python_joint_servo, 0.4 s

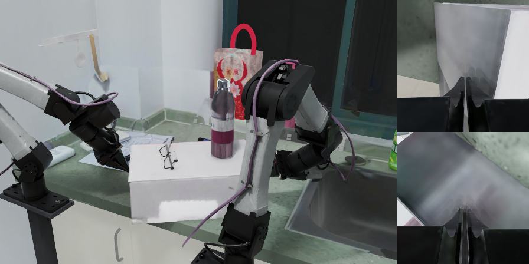R joints -13 103 60 -38 -47 36, 320 -240 89, 26 69 -68, -60 -43 -67, 4. L joints -62 56 30 -31 -27 -100, 159 107 96, 62 -21 -75, 50 -63 59, 2. Camera -618 -555 621, 81 45 -39, 48 -87 0
right.servo_j([-0.220, 1.792, 1.040, -0.662, -0.820, 0.635])
right.gripper.move(0.004)
left.servo_j([-1.079, 0.974, 0.519, -0.547, -0.463, -1.738])
left.gripper.move(0.002)

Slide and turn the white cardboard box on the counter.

right.servo_j([-0.279, 1.500, 0.696, -0.556, -0.933, 0.916])
right.gripper.move(0.005)
left.servo_j([-0.708, 0.998, 0.469, -0.159, -0.105, -1.715])
left.gripper.move(0.004)
